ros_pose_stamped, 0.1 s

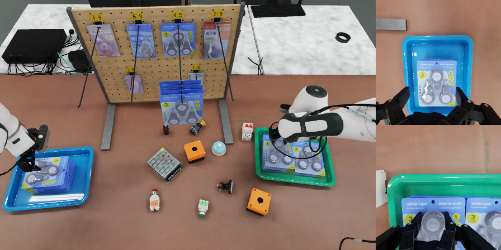R 534 -415 52, 0 1 -100, -10 -100 -1, 47. L 384 545 186, 0 0 -100, -100 -8 0, 89. Camera -4 -2 1010, 55 0 -84, 0 -100 0
right_pose: {position: {x: 0.5340, y: -0.4146, z: 0.0524}, orientation: {x: -0.999, y: 0.049, z: -0.001, w: 0.003}}
right_gripper: {position: 0.0468}
left_pose: {position: {x: 0.3841, y: 0.5449, z: 0.1858}, orientation: {x: 0.735, y: -0.678, z: 0.001, w: 0.002}}
left_gripper: {position: 0.0889}

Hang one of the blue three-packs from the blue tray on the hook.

right_pose: {position: {x: 0.5312, y: -0.4144, z: 0.0956}, orientation: {x: -0.999, y: 0.049, z: 0.000, w: 0.003}}
right_gripper: {position: 0.0066}
left_pose: {position: {x: 0.3840, y: 0.5449, z: 0.1858}, orientation: {x: 0.735, y: -0.678, z: 0.002, w: 0.001}}
left_gripper: {position: 0.0888}
